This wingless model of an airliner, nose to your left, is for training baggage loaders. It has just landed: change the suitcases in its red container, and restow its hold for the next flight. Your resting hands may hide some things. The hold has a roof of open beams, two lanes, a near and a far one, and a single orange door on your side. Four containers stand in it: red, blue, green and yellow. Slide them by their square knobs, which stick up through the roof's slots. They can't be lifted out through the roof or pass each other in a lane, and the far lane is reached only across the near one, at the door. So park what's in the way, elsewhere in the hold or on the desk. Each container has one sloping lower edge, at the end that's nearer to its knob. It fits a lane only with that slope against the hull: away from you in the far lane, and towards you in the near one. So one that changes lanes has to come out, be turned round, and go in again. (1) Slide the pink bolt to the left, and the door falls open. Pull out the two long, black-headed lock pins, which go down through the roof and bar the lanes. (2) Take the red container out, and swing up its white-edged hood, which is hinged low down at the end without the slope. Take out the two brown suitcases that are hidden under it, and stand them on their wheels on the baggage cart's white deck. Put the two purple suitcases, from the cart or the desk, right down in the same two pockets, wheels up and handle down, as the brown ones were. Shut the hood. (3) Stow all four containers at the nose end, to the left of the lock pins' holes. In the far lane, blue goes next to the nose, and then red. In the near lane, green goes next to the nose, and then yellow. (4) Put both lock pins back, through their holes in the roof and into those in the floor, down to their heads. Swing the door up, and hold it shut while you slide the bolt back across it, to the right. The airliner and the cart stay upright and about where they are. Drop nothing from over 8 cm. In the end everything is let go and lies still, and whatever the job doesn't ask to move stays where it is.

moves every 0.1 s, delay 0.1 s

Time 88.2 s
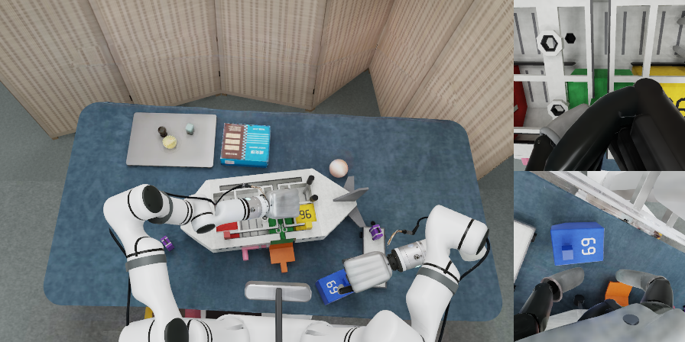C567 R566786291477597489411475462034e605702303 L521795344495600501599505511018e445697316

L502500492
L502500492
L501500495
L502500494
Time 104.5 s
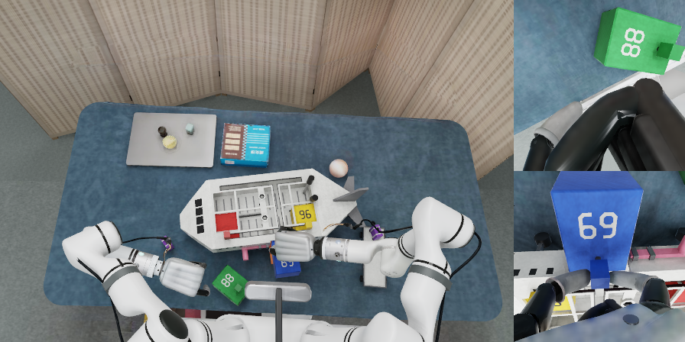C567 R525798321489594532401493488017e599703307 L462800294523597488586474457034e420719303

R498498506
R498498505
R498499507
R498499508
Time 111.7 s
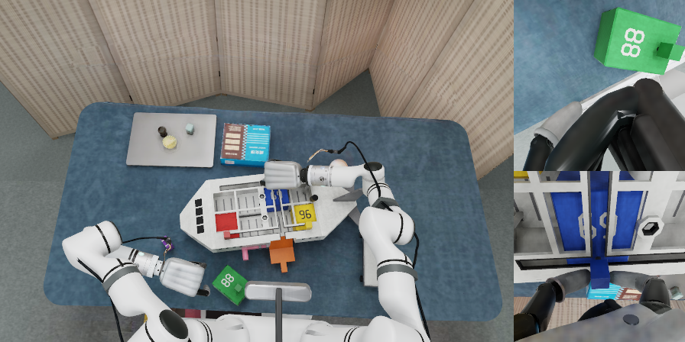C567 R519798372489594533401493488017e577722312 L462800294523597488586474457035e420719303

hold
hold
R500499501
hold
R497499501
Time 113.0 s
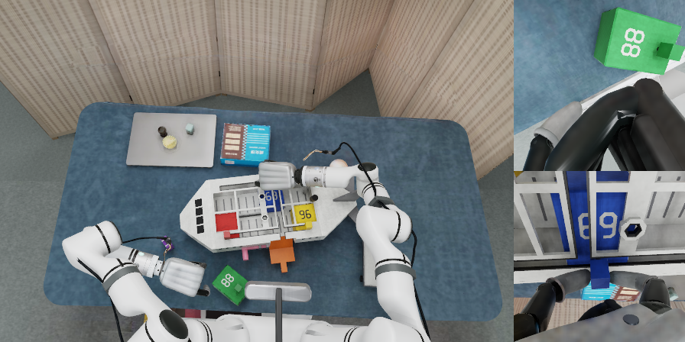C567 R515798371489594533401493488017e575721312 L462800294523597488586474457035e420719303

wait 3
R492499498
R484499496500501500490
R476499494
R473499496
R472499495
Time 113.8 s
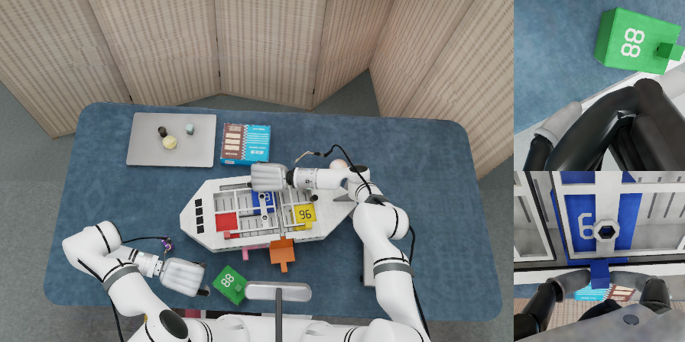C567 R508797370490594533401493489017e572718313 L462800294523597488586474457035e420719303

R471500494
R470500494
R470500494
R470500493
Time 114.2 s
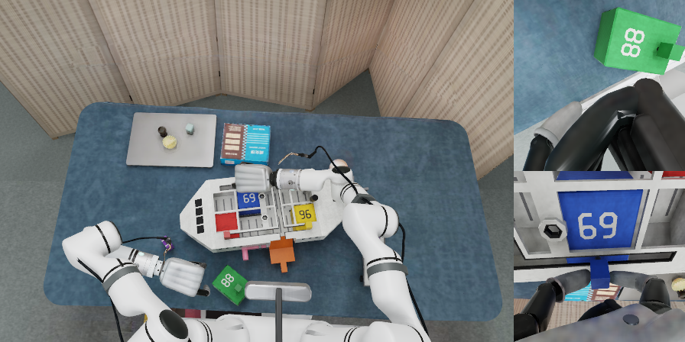C567 R496797369490594533401493489017e566717313 L462800294523597488586474457035e420719303

R470500493
R470500494
R471500495
R477501495
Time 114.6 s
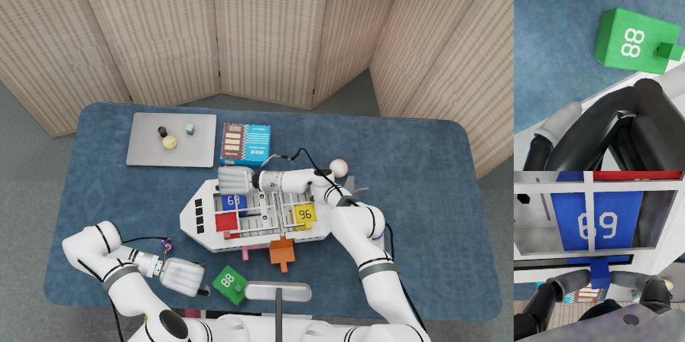C567 R485797368490594533401493489017e560717313 L462800294523597488586474457035e420719303

R483501496
R491501498500500500527
R497500499500500500527
R500501499500500500516
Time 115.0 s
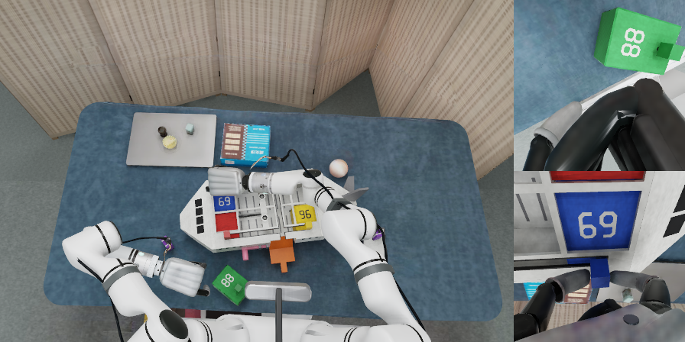C567 R479797367489594533401493489025e556719312 L462800294523597488586474457035e420719303

R500501499500500500505
hold
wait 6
R500481500 L501499503497498501500
R501462500 L503497506494496502500
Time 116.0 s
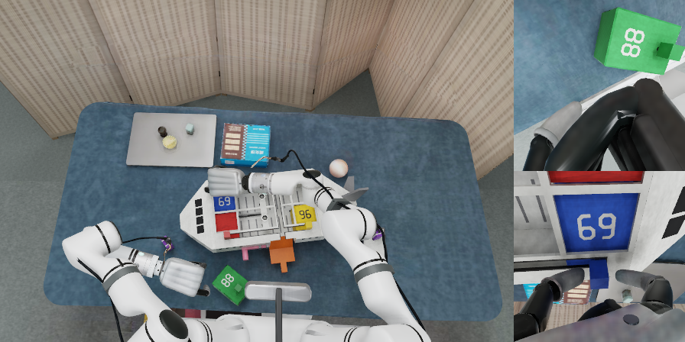C567 R479797366490594533401493489033e557717312 L462800294523596487587474458035e420719304

R523463496 L510490520489492505500
R549478487 L516484532483489507500
R563492482 L522480544483487508500
R562494484 L524479547482487508500
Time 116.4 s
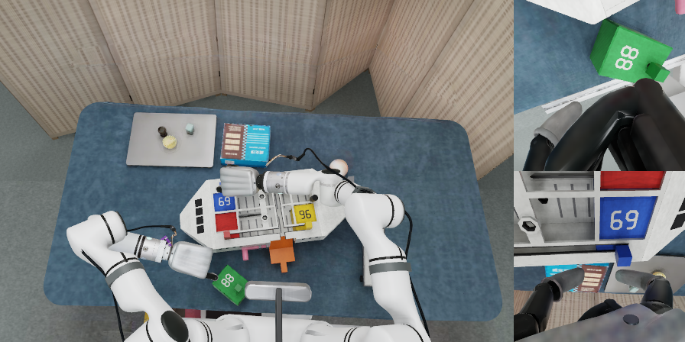C567 R489786363490594533401493488033e565702314 L466796300518594473592474472035e423714307

R564499483 L525480550481487509500
R564499482 L526483551481486509500
R564500482 L522492543483487508500
R563501481 L517501534485489508500
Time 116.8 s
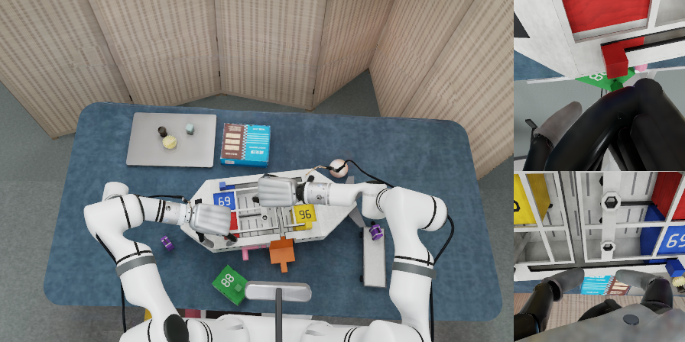C567 R514784354489594533401493489033e583694312 L478788319514584447599483500035e435704314

R563502481 L509513517491494505500
R563503481 L503520506498499502500
R564503481 L500520498
R564503481 L501517499
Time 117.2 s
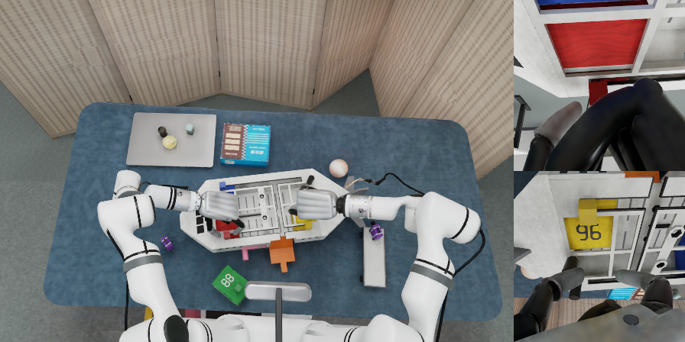C567 R543785345489594533401492489033e599693306 L482793328513577437599492511035e440708316

R560503481 L501509500
R556504482e529510482 L501503500
R541503487e522509486
R528502491
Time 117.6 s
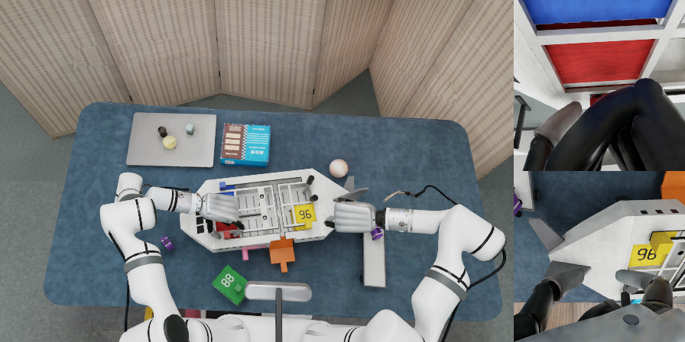C567 R566786337489594533401493489033e609696299 L482796328513577437599493511035e439712315

R512500495
R504502497
hold
hold
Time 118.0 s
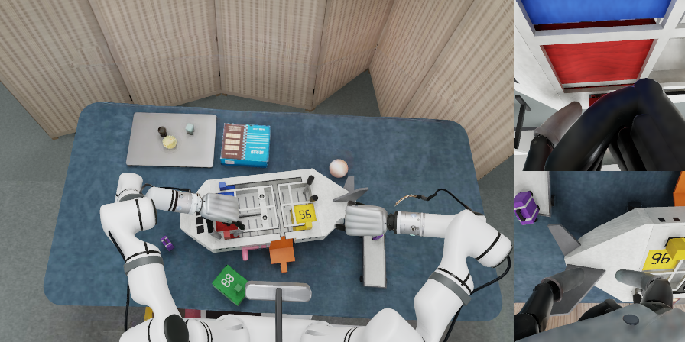C567 R571786335489594533401493489033e612698297 L482796328513577437599492511035e439712315

hold
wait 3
L500500500500500500463
L500500500500500500463
L500500500500500500488
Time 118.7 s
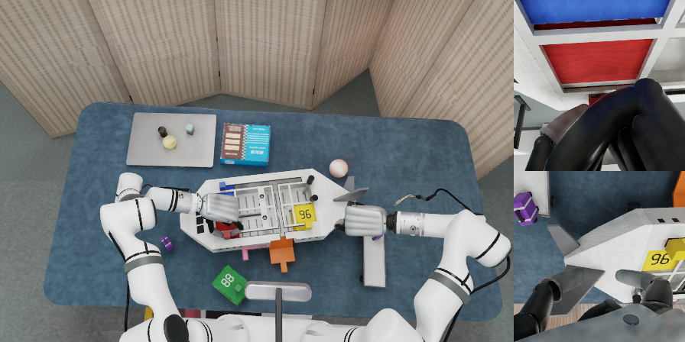C567 R571786335489594533401492489033e612698297 L482796328513577437599492511017e440712315

L500500500500500500487
L500500500500500500487
L507500502
L515499503500501498490
L523499504
L526499505
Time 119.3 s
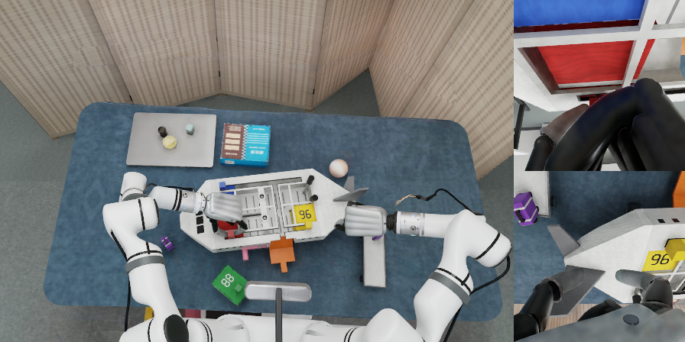C567 R571786335489594533401492489034e612698297 L486796329514576437599491511017e441712316

L529499505
L529499505
L528499505
L528499505
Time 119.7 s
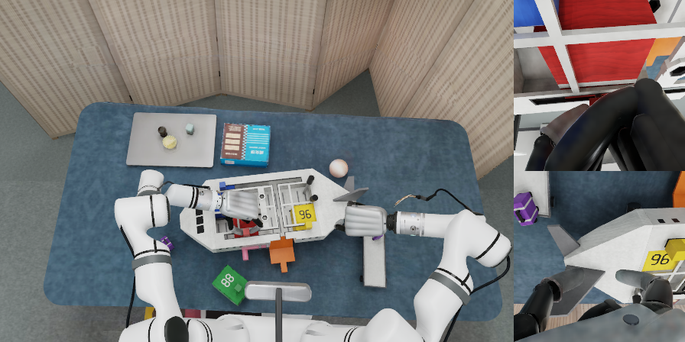C567 R571786335489594533401493489034e612698297 L498796330514576437599491511017e447711317

L528499505
L529499505
L528500504
L528499504
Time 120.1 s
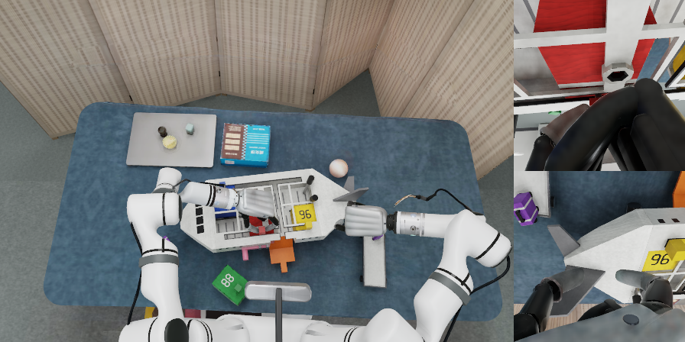C567 R571786335489594533401492489034e612698297 L509796332514576437599491511018e454710318

L528499504
L528499505
L521500504
L514500502
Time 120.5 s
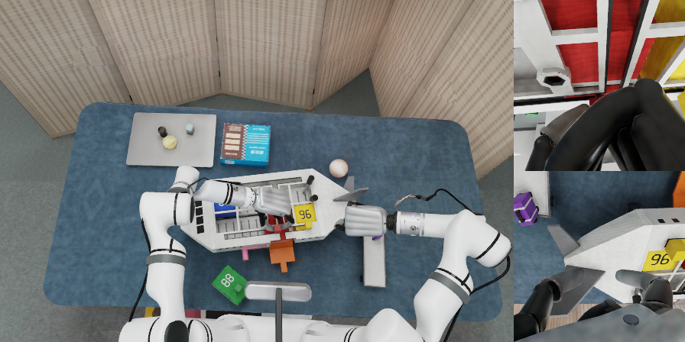C567 R571786335489594533401493489034e612698297 L519796333514576437599491511018e459710318

L507499501
L503499501
hold
hold
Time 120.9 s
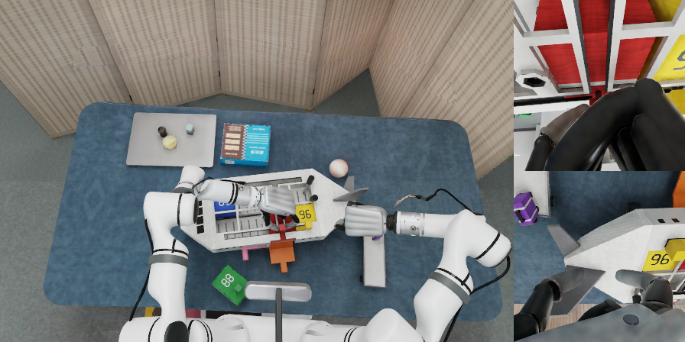C567 R571786335489594533401493489034e612698297 L522796333514576437599491511018e461710318

hold
L501499497
L502499494
L501499494
L501499495
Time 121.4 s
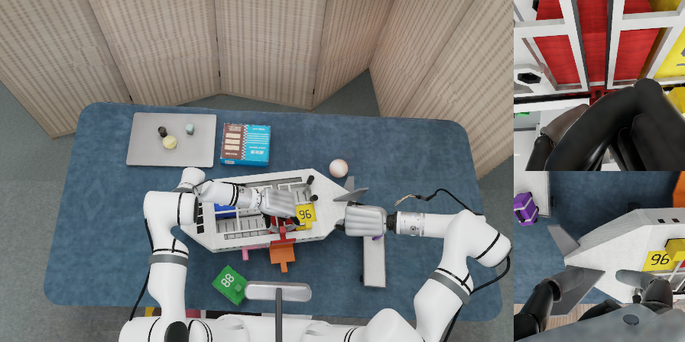C567 R571786335489594533401493489034e612698297 L523796331514576437599491511018e462710318

L501499494
L501499494500499500490
L501499494
L501499494
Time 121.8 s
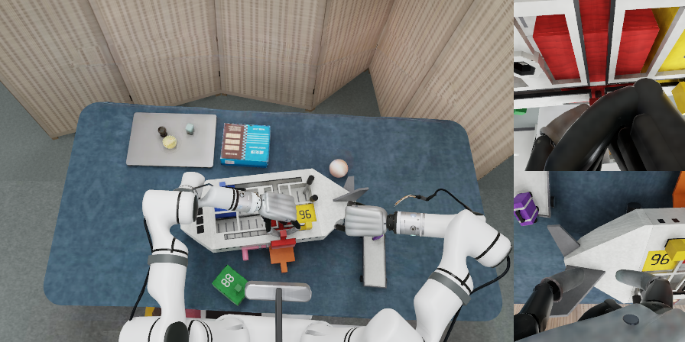C567 R571786335489594533401493489034e612698297 L523796328514576437599491511018e462708318

L501499493
L501499494
L502499494
L501499497
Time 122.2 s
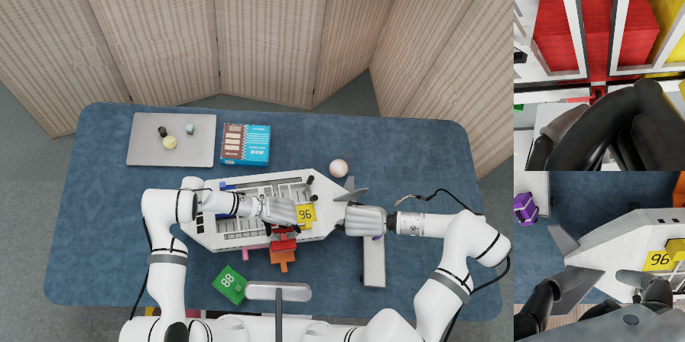C567 R571786335489594533401493489034e612698297 L523796326514576437599491511018e461706318

hold
hold
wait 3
L501500493
L503500486
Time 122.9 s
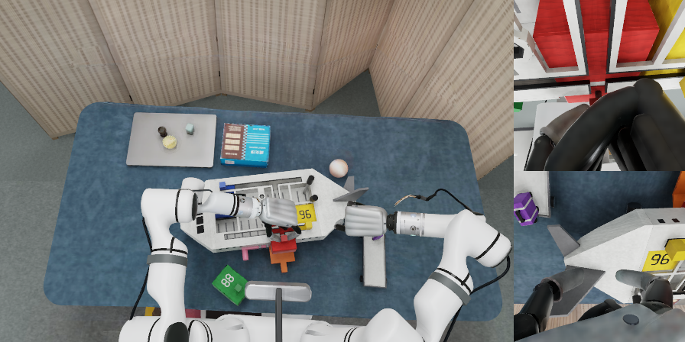C567 R571786335489594533401493489034e612698297 L523796324515576437599491511018e461705318

L504499478
L504499476
L505499474
L505499474
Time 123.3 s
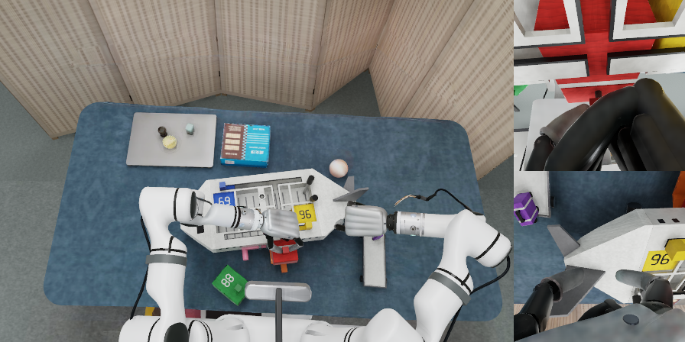C567 R571786335489594533401493489034e612698297 L524796315514577437599491511018e461703318

L505499474
L504500475
L504492475500497500490
L503484474499494499490
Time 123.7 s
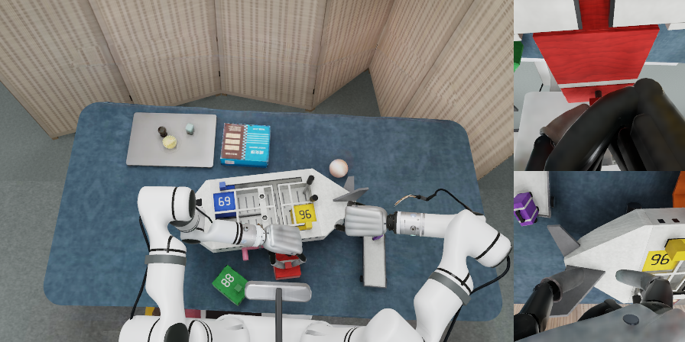C567 R571786335489594533401493489034e612698297 L526795304515577438599491512018e459701318

L490471481500483494490
L475462487501473489490
L465467493500467486490
L461476495501467486490
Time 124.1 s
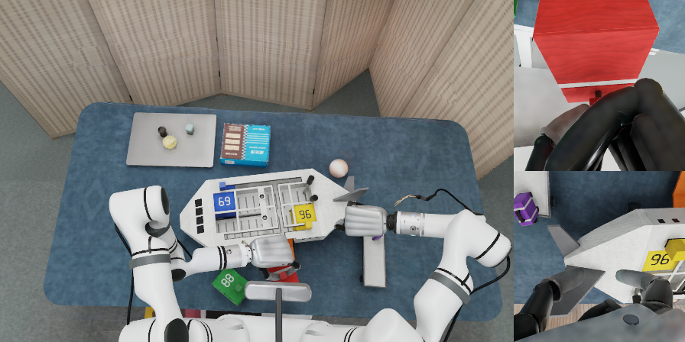C567 R571786335489594533401493489034e612698297 L519783297538576448591479536018e444703315

L456484494501467487490
L453486493503467487490e433561435
L445493493503468490490e442547425
L440497494502469493490
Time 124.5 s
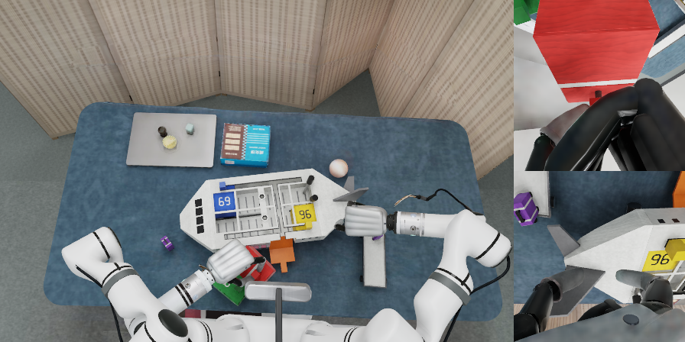C567 R571786335489594533401493489034e612698297 L502777296566570473565464567018e418723301

L438504495499474499490
L438509496496478502490
L439518498491483506490
L441525498487487508490e486472485
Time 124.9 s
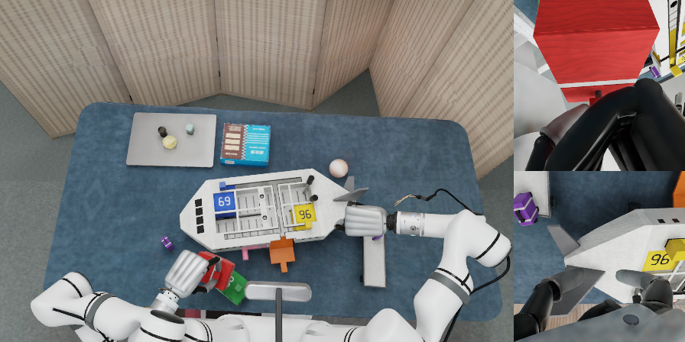C567 R571786335489594533401493489034e612698297 L474780296573568501532465588018e403728277

L447536499486490508490e491477494
L453545499485492508490
L470547500489493505490
L482546501494493503490
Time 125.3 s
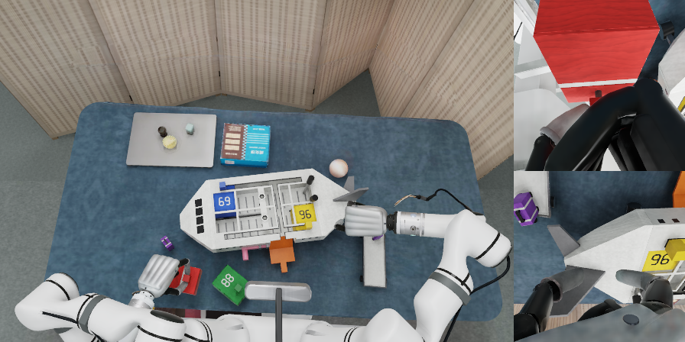C567 R571786335489594533401493489034e612698297 L454795296565576497520486597018e400722275

L495536499497495500490
L500524499
L502516499
L501513499
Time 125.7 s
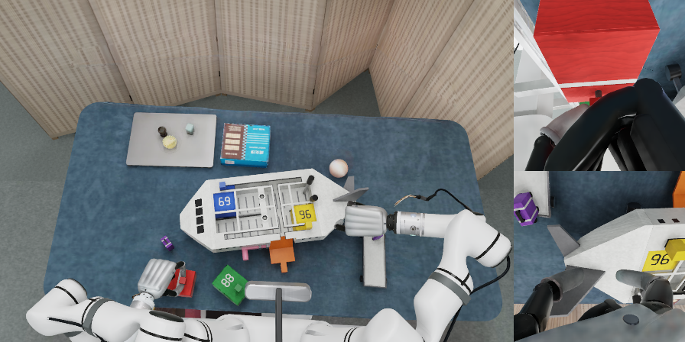C567 R571786335489594533401493489034e612698297 L450809297564577498515490598018e402729274

L502507499499500500527
L502502499499500500527
L502500500500500499516
L501501499500500499505
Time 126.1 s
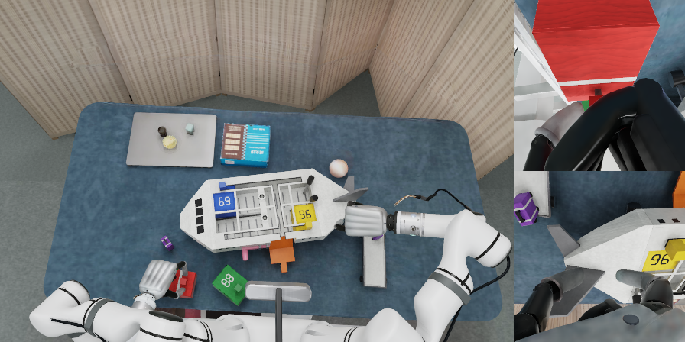C567 R571786335489594533401493489034e612698297 L450811296564577497515491598033e403731273

hold
hold
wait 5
R494501496498496499500 L500482500
R487502492497493498500 L500465500
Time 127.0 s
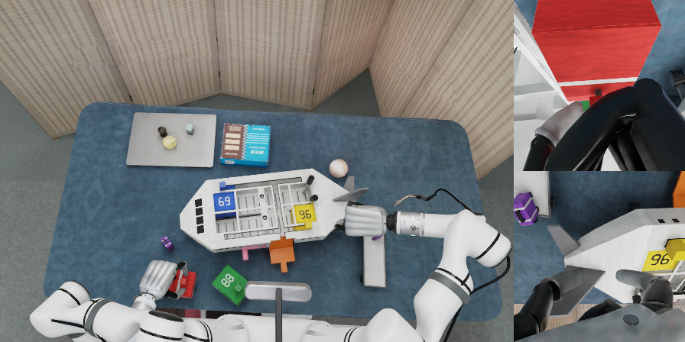C567 R571786335489594533401493489034e612698297 L451811296565576497515491598034e403731273

R471503484496489497500 L493469510508504512500
R460506476495487497500 L489482518514509523500
R451508471495486497500 L489490524515510523500
R449510469495486496500 L487495527516510524500
